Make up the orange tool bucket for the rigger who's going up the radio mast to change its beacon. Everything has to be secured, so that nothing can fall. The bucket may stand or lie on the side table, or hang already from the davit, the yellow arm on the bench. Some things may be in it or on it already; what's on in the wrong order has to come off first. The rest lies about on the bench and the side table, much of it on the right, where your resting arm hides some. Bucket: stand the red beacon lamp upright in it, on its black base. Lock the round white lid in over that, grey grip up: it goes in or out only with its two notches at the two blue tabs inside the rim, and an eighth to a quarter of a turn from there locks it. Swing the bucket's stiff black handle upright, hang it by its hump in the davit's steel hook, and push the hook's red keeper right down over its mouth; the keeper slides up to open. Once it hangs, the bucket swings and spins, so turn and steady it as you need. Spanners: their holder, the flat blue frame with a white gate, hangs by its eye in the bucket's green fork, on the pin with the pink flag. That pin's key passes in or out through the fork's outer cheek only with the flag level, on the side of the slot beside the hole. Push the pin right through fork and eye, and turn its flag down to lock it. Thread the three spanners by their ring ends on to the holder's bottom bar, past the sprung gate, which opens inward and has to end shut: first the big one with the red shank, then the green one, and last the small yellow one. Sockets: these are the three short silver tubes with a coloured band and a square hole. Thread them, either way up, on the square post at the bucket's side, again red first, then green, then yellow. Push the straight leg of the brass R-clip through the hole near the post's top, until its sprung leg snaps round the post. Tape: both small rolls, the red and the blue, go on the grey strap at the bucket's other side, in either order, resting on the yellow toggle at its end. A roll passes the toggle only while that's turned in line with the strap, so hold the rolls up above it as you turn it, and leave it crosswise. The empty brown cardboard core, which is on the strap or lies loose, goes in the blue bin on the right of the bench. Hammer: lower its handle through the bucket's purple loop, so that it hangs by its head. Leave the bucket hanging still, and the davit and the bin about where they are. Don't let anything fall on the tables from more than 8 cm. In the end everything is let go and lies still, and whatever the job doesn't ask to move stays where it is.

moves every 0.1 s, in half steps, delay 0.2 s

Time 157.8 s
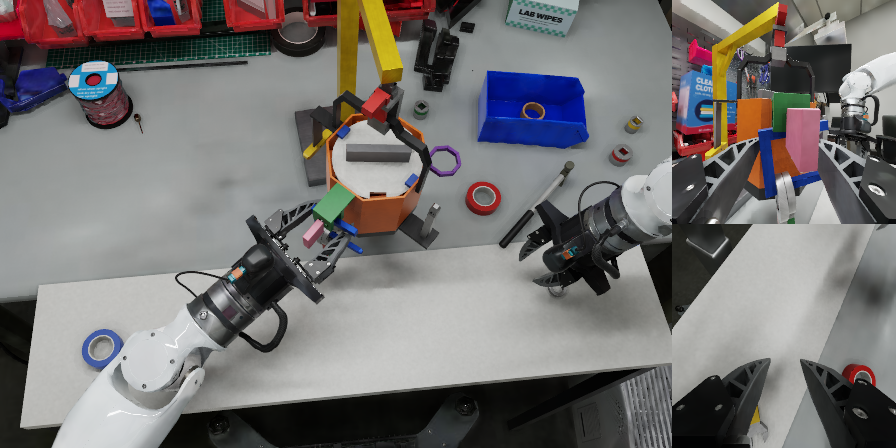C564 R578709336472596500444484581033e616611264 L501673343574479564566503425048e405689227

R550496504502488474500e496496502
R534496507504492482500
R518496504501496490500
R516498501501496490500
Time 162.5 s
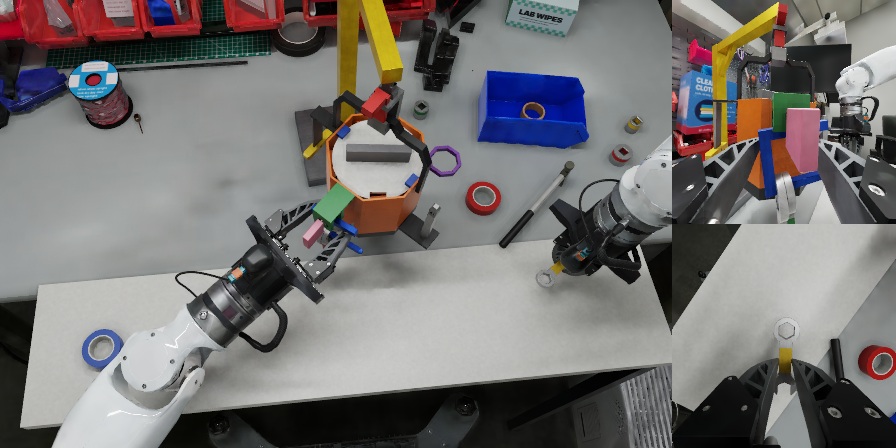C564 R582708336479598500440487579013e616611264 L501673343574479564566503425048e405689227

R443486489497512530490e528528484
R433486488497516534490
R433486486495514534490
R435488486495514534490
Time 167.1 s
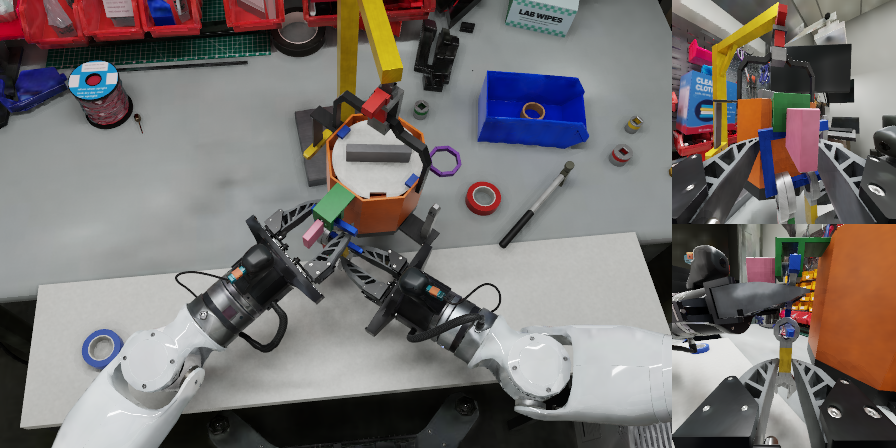C564 R501691336419507559558494581013e620638275 L501673343574479564566503425048e405689227

R489504509
R491502505
R496502504
hold
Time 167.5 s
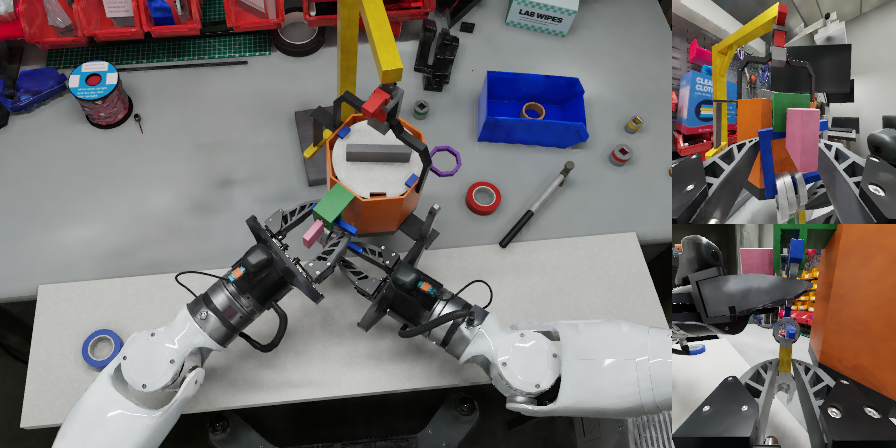C564 R499691338420507559559494580013e618638278 L501673343574479564566503425048e405689227

hold
hold
hold
R502500500500500500519 L500500500500500500528
R502500500500500500519 L500500500500500500528
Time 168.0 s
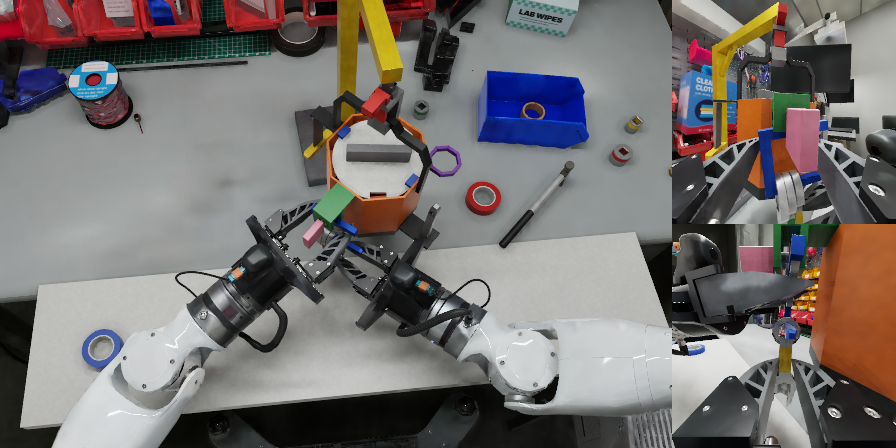C564 R499691338420507559559494580013e618638279 L501673343574479564566503425048e405689227

R500500500500500500515 L500500500500500500516
hold
hold
hold
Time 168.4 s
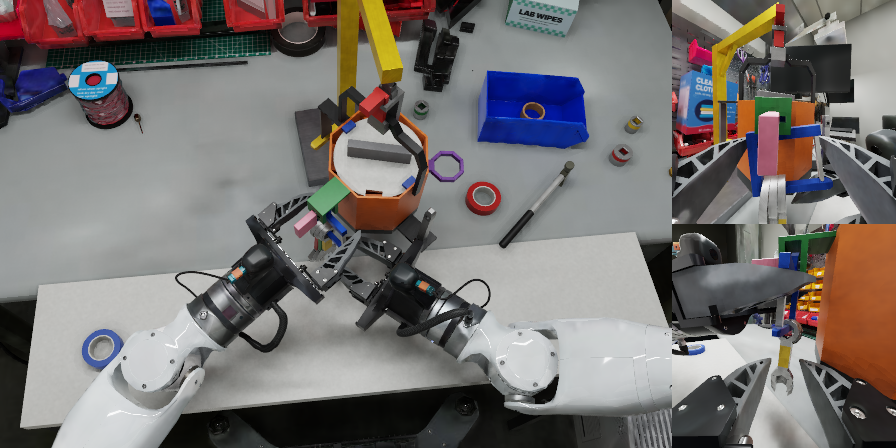C564 R499691338420507559559494581031e618638279 L501673343574479564566503425076e405689227

hold
R519498486 L505498494
R539498473 L511498491
R550498462498488500500 L496506480
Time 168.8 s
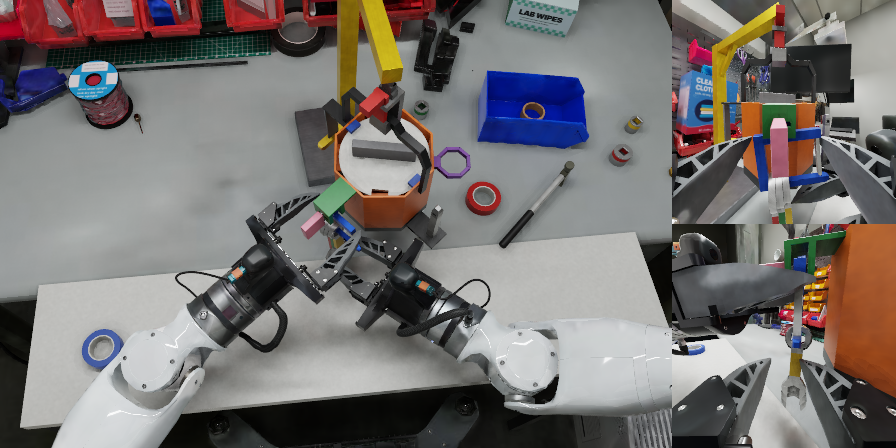C564 R502691336420507559559494581031e621638273 L502672343574478564566503425076e404688226

R554498457498478500500 L477512470
R555496473500482500500 L472518471
R551518493496494502500 L469524467
R552540503490500501500 L461524464
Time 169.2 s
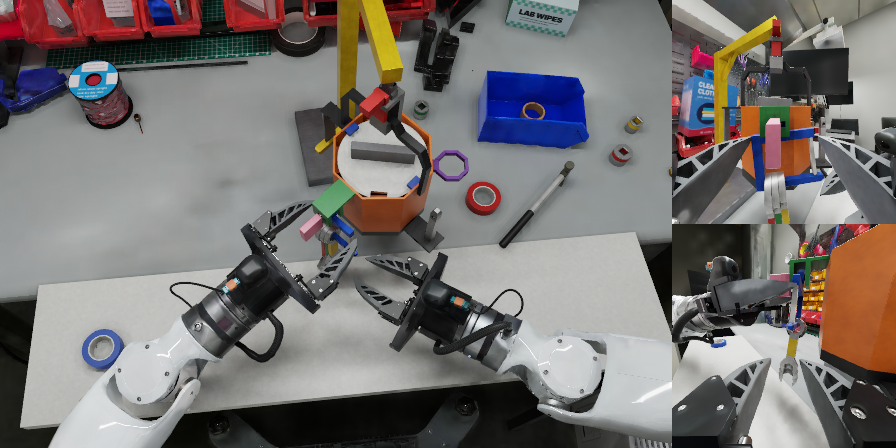C564 R510691328413508548548495588031e629640262 L499673338573477564566504425076e402683223

R548552500486502499500e516530461 L463530465496502504500
R548542522484506497500e511524467 L460532474491506511500
R548532542484510495500 L455532482488510519500
R548524550486510495500 L451530488488510523500e474394504
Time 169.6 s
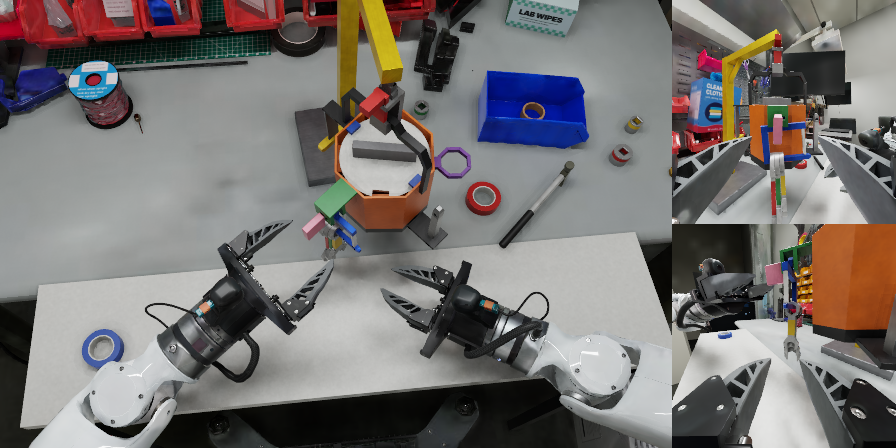C564 R521701331414514549550505586031e632645253 L489675332576480562564504424076e396669218

R548516552487510493500 L455536488486510525500e491446487
R549512555487510491500 L459548486482512522500
R549504557487510491500 L455540490482510518500
R529500535495506493500 L468516499491502509500
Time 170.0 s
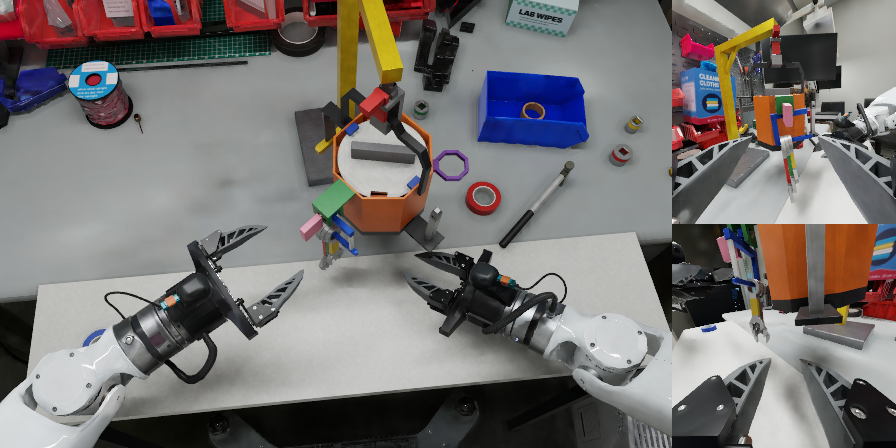C564 R530705340418523552556511582031e633645251 L481679330582497557557508418076e394659217

R533494533494506495500 L472512501493502507500
R547502540489510493500 L468522497489508515500
R557498553489512491500 L460522500488510517500
R533494531494506495500 L478512500493506511500
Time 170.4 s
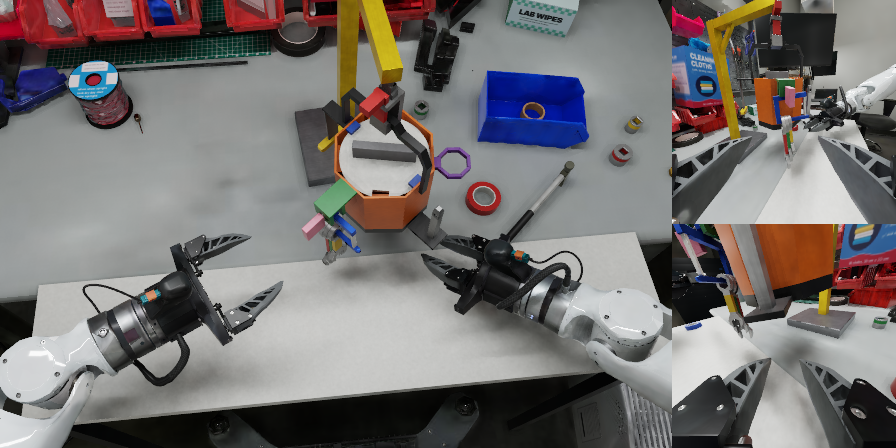C564 R539707349424534555562515577031e633645249 L473683329585510552552507415076e394659215

R535492531495508493500 L478514498493504511500
R549496535489510493500 L469520491490508517500
R560488546489512493500 L460524494488506519500
R538492529494508495500 L476512498493504511500
